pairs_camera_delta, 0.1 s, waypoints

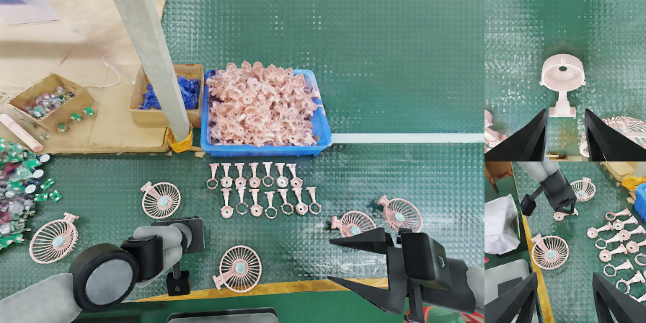R 142 148 308, -85 4 53, 27 -83 49, 49. L -136 160 498, -8 10 99, -99 6 -9, 33. Camera 553, 5 -45 -89

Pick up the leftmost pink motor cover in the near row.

R: position x=-13 y=+0 z=+4 rotation rx=-9.7 ry=-6.0 rz=+7.6 grip=-1 | L: position x=+0 y=+5 z=+13 rotation rx=-0.4 ry=+0.6 rz=+0.9
